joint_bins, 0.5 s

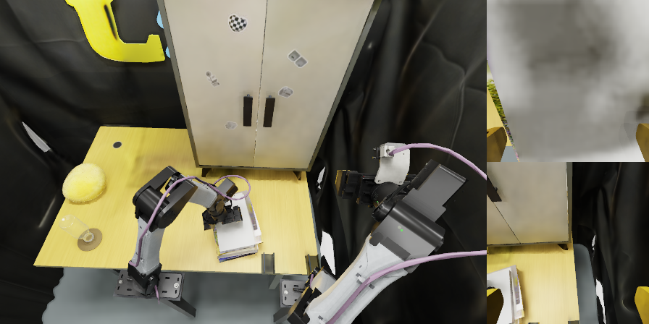R joints -41 58 102 -86 -33 -25, 188 -305 619, 83 -1 -56, -1 -100 0, 94. L joints -36 117 52 -18 8 -52, 253 46 125, 2 -19 -98, 26 -95 19, 94. Camera -140 -31 1123, 57 2 -82, 5 -100 2

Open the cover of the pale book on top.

128 128 128 128 128 128 255 121 131 147 113 126 120 255
